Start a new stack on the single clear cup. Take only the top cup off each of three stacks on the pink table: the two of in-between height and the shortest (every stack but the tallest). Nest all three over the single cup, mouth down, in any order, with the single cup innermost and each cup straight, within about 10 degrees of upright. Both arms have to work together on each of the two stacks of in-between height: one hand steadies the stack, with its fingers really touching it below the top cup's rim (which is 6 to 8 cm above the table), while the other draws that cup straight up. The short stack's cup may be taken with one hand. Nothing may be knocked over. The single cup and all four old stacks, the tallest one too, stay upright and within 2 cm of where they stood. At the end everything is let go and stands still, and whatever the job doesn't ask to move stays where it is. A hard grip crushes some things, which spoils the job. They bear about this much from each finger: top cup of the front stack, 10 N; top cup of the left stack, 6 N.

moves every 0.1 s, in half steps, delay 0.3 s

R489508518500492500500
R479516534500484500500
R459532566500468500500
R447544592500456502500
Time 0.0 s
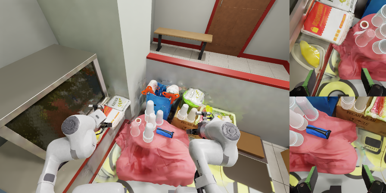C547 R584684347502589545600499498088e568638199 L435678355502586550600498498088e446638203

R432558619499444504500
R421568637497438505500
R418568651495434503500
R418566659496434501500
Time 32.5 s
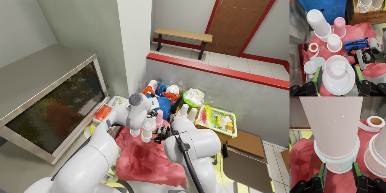C547 R518762376420555525529499596055e549625301 L513682381523589540587500450064e444612249

L502510500
L502510500
L501508502
L501506502
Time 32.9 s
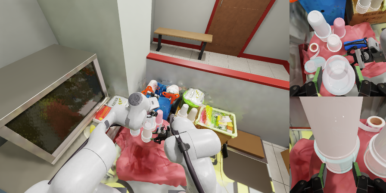C547 R518762376420555525529499596055e549625301 L513680380523588541587500450064e443613247

L501504504
L503502505
L503502505
L503500505
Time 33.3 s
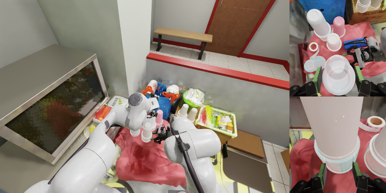C547 R518762376420555525529499596055e549625301 L513681379523589540587500450064e443613247

R516494496502500500516 L493494511
R531490491502500500516 L484488515
R547482495502502500515 L467478525
R554472497 L456470530
R559456512502500500500 L446468536
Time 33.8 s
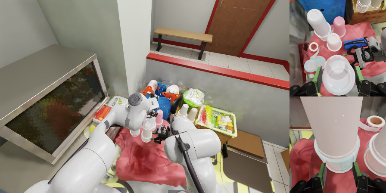C547 R518762376420555525530499596055e549625301 L513681379523589540587500450064e443613247

R561440527502502500500 L443470538
R560426550500510500500 L449478533
R556416567500516500500 L456486530
R546426571500522498500 L457498533
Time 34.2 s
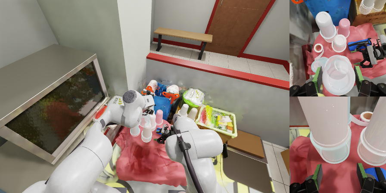C547 R527761377422555528533499594071e551625301 L505678384523588542586501450064e442613248

R537438569499524496500 L457506535
R530462553499524496500 L452522538
R529478542499524496500 L449534539
R523500532501522496500 L451548540
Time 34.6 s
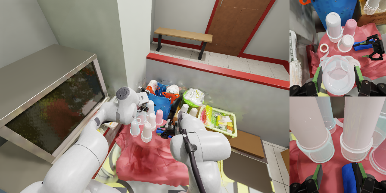C547 R534753386425555536542499591071e555622298 L497677388523588542586501450064e441612249

R514514526499520498500 L454560538
R495536519499512498500 L462562530
R480560514499506496500 L470560521
R474570512499502494500 L485548513
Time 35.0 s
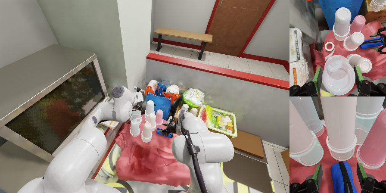C547 R539751392430556544553499585071e556621297 L489683393522589541586502449064e441612253

R474572512499498494500 L494538507
R484550517501496494500 L500520502
R491530518501496494500 L501508502
R498512518503496497500
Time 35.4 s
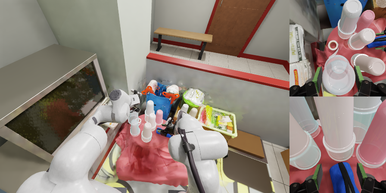C547 R536757393432556547558501582071e553624300 L484692396521589540586502449064e441611257

R498502516 L503496503
R499500514 L503496503
R499500512 L504496501
R500502510 L501498502
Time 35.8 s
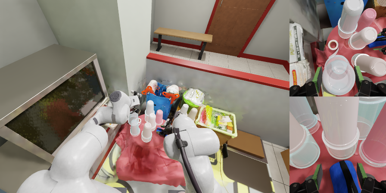C547 R535762393433558546557501582071e549627304 L484694396521589540586502449064e442611258

R500504508
R503504505
R502504500
hold
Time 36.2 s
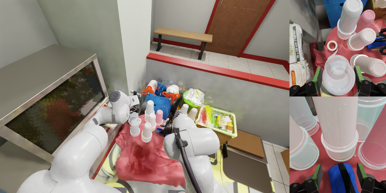C547 R534761395432557546556500583071e549627304 L484694396523589540586500450064e442611258

hold
hold
hold
hold
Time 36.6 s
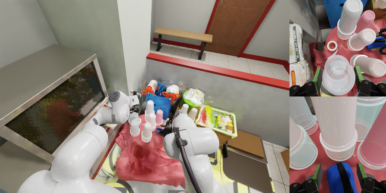C547 R535762395432557546556499583071e549628305 L484694397523588540586500450064e442611258

L502508499
L505518497
L503524497
L503526497
L501526496
L499526498
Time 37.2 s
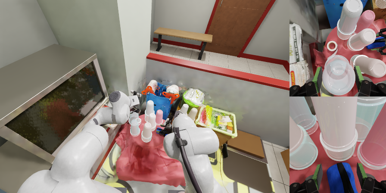C547 R535762395432557546556499583071e549628305 L484695397523588541586500450064e442611258

L499528496500502498500
L497532495501502496500
L497538495
L493546494501500494500
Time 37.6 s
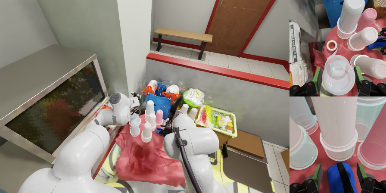C547 R535762395432557546556499583071e549628305 L484698397523588540587500450064e443611260

L493554494501500494500
L493562494502502492500
L498570493501502494500
L499574494
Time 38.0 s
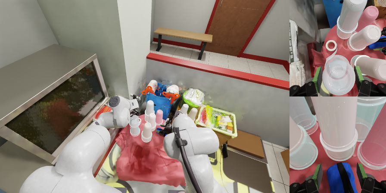C547 R535762395432557546556499583071e549628305 L483704396525588541587499450064e443611261

L503576495
L505576497
L507566498
L507558498
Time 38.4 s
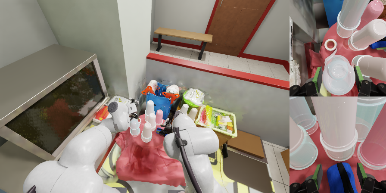C547 R535762395432557546556499583071e549628305 L482714396528586542587497450064e443611266

L505544497
L505532497
L505518497
L505508497
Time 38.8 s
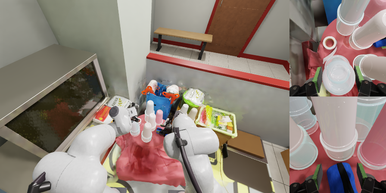C547 R535762395432557546556499583071e549628305 L482724396528586542587497450064e445611272

L505502497
L505500497
L505500497
L505500497
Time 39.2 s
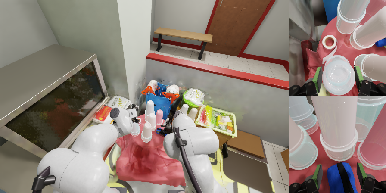C547 R535762395432557546556499583071e549628305 L482727396527587542587497450064e446611274

L505500497
L505498497
hold
hold
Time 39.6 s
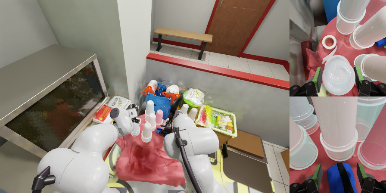C547 R535762395432557546556499583071e549628305 L482727396528587542586497450064e446611275

hold
hold
L499500498500500500524
L499500498500500500524
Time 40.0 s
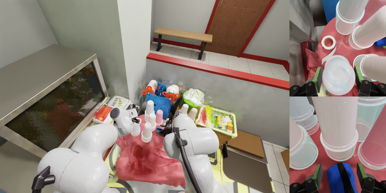C547 R535762395432557546556499583071e549628305 L483727396528586542586497449064e446612275

L499500498500500500522
L499498498500500500509
hold
hold
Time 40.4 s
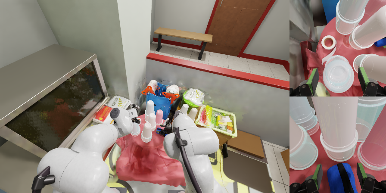C547 R535762395432557546556499583071e549627305 L483727396528586542586497449083e446611275

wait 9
L500480498
L500462500
L502440499498496500500
L509426498497494497500
L520434501497488497500
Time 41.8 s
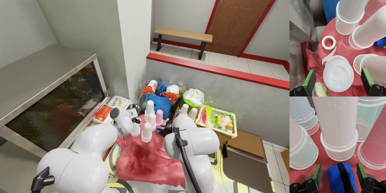C547 R535762395432557546556499583071e549627304 L483726396528586542586497449087e445611273

L532446506496482499500
L548470514496470501500
L561488519493462502500
L571496528493454502500
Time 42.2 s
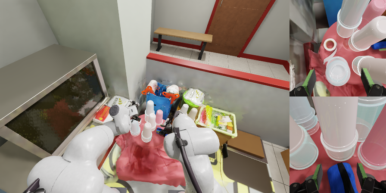C547 R535762395432557546556499583071e549627304 L483717396527586544587497451087e443611268

L558502531494462501500
L562506540494460501500
L546512540494470501500
L559512545492462500500
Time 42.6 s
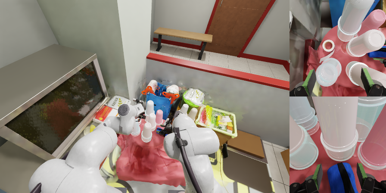C547 R535762395432557546556499583071e549627304 L492712396517586548595498469087e447611265

L550512541492468498500
L569510548492458500500
L580508551494450501500
L596506554494442501500
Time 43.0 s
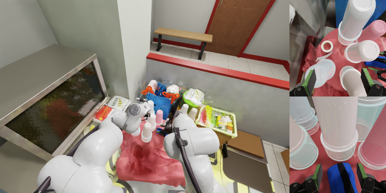C547 R535762395432557546556499583071e549627304 L498711397508587549599499486087e451611267

L598506555494446499500
L589508557493452496500
L572522553493462496500
L558536547495470497500
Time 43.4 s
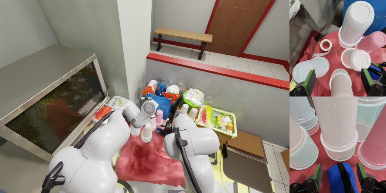C547 R535762395432557546556499583071e549627304 L508710400494587549599501511087e454612274

L544550538495478497500
L536560529495486497500
L527548525496490499500
L520534521496494499500
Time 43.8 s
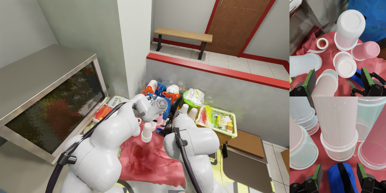C547 R535762395432557546556499583071e549627304 L516710404486588546596501529087e456614284

L518520519
L518512519
L516510518
L517512516
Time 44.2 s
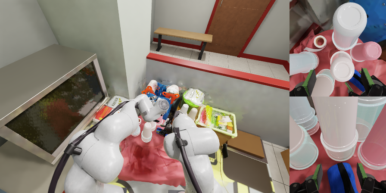C547 R535762395432557546556499583071e549627304 L518716405485588544595501532087e457616289

L515514516
L514514512
L508510508
L503504503
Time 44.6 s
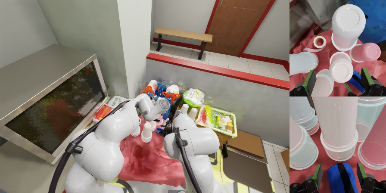C547 R535762395432557546556499583071e549627304 L518716406484588544594501533087e457616291

hold
L497494497
L497492495
L497494495
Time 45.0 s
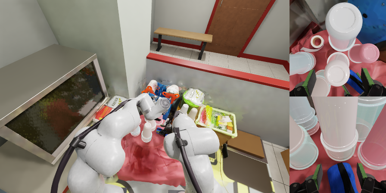C547 R535762395432557546556499583071e549627304 L520718408484589543594500533087e458618294

L495494495
L495494495
L495494495
L495494495
L495494495
L495496495
L497500495
L497504495
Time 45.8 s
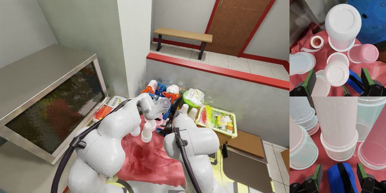C547 R535762395432557546556499583071e549627304 L520717408484589543594500533087e458618294

L497504495
L499504496
hold
hold
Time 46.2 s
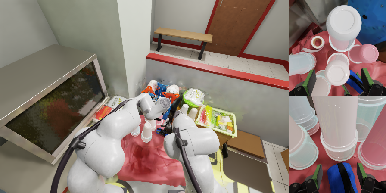C547 R535762395432557546556499583071e549627304 L520717408484589543594501534087e458617293

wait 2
R490510508 L500508502
R480518516 L498518501
R468526523 L498526501
R459536533 L497532503
R459540539 L496532507
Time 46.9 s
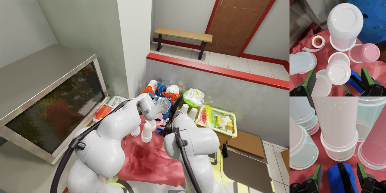C547 R534762395432557546556499583071e549627304 L519717407484589543594501534087e458617293

R463544542 L497532512
R472544540 L497532514
R476540537 L498532516
R482536533 L502528517
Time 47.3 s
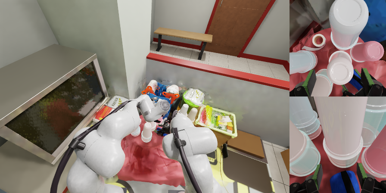C547 R529762396431556545555500584071e548628305 L519720405483589543594502534087e458617293

R487532530 L504524516
R490528524 L508520516
R493528521 L508518518
R493528519 L508518518
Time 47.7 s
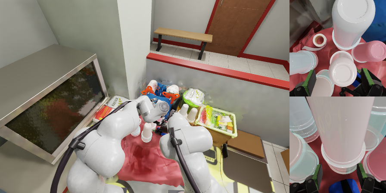C547 R526764399431557545554500584071e545630307 L517723405483589543594502534087e458617293

R493528519 L508518518
R493528519 L506516516
R496528516 L507512514
R498522510 L507504512
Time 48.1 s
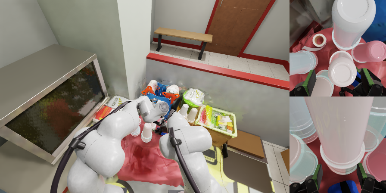C547 R525764400431557545555500584071e544631307 L517723405483588543594501534087e458617294

R501514506 L506496508
R501502502 L505494503
R504494501 L502494500
R502488500 L501496496
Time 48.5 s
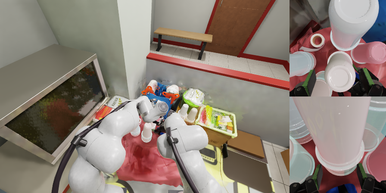C547 R524768401432558546556500583071e542633309 L518726407484589543594500533087e458618296

R502488499 L499498496
R502488499 L497498495
R502488499 L495498497
R502488499 L495498497
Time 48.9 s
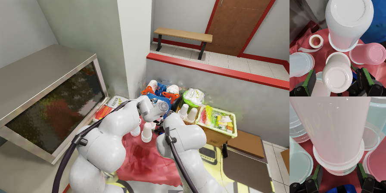C547 R524769402433558546556500583071e542634310 L519725408485589543594500533087e458619297

R502488499 L495498497
R502488499 L497498497
R500490498 L497498497
R499492496
R499494496
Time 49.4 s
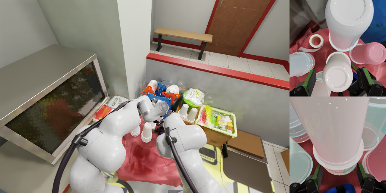C547 R525769402433558546556499583071e542634310 L519725408485589543594500533087e458619297

R499496494
R499496494
R499498494
R499500494
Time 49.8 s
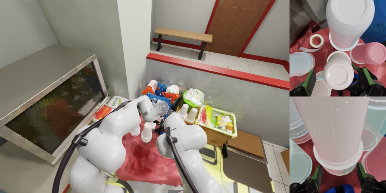C547 R525768403433557546556499583071e542634310 L519725408484589543594500533087e458619297

R501502496
R501504496
R500506498
R500504498
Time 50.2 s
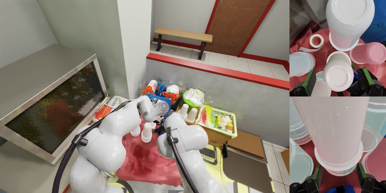C547 R525767402432557547556499583071e543633309 L519725408484589543594500533087e458619297

R500504500
hold
hold
hold
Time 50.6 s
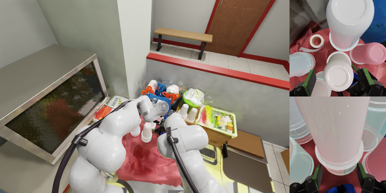C547 R525767402432557547556499583071e543633309 L518725408484589543594500533087e458619296

hold
L499502498500500500476
L499502498500500500476
L500502498500500500478
L500500500500500500494
hold
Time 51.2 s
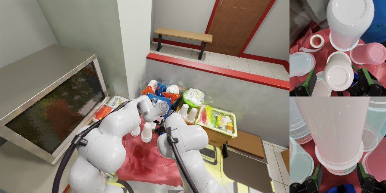C547 R525767402432557547556499583071e543633309 L518725407484589543594501533078e458619296

hold
hold
hold
hold
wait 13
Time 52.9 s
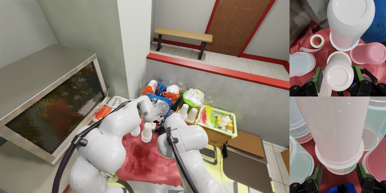C547 R525767402432557546556499583071e543633309 L518725407484589543594501533064e458619296

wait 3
L500506500
L501514502
L501520502
L501526502
L503528505
L505530505
L507528506
L507530506
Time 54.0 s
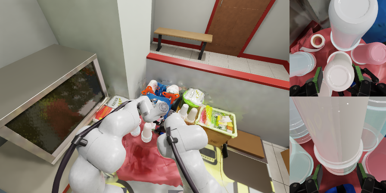C547 R525767402432557546556499583071e543634309 L518726407483589543594501534064e458619296

L507530506
L507528506
L507528506
L507528506
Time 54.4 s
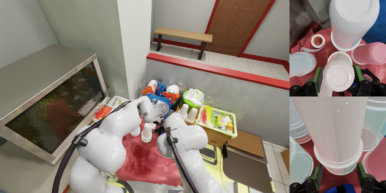C547 R525767402432557546556499583071e543634309 L518726407483588544594501534064e458619296

L505528505
L503524505
L503524503
L503522503
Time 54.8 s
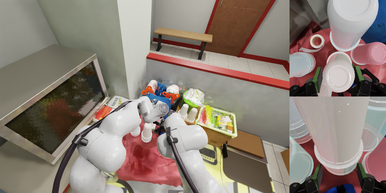C547 R525767402432557546556499583071e543634309 L518727407484588544594501534064e458619297

L503522503
L503520503
L503520503
L503518503
L503518503
L503518503
L503518503
L503518503
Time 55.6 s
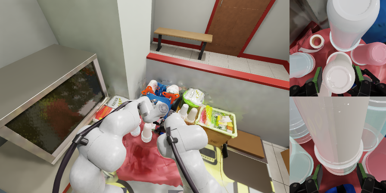C547 R525767402432557546556499583071e543634309 L518727407484588544594501533064e458619297

L503518503
L503516503
L503516503
L503516503
L503516503
L503516503
L504516501
L504516501
L504516501
L504516501
L503516503
R498500500 L501516502
L501512502
R496500499 L500508502
L500500500
R496500501 L498492500
L499478498
R496500501 L499466496
R496500501 L498446493
R496500501 L498428493
R496500501 L496406491
R496500501e486502497 L495390486
Re486502497 L496374484
L496364483
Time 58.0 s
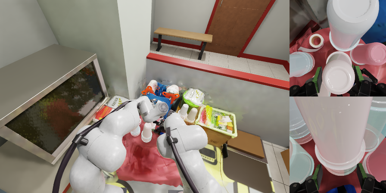C547 R524767402432557546556499583071e542634309 L518726408484589543594500534064e458619296

L498356481
L498354481
R501500502 L501360480
L501370478
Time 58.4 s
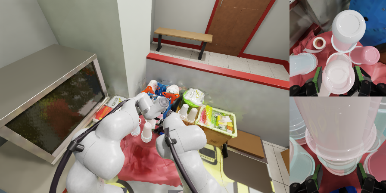C547 R523767402432558545555499583071e541634309 L518713408484589544594500535064e458616291

L503392478
L505410479
L506432477
L508446477496504499500
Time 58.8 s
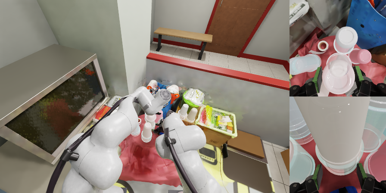C547 R523767402432557546556500583071e541634309 L517696408483588545594500535064e457614285

L508458477496504499500
L506464475496504499500
L506468475496504499500
L506468475496504499500
